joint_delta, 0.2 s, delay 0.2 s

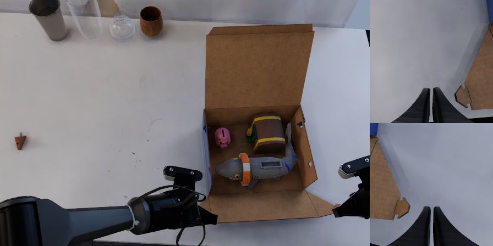R joints -41 79 -36 8 48 -60, 192 -399 67, 11 2 -99, 34 -94 2, 2. L joints -72 101 -62 10 52 -67, 149 13 60, 13 4 -99, -14 -99 -5, 3. Camera -3 3 857, 44 1 -90, 5 -100 2

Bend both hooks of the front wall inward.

R515507518499459516501 L499503500500497498499
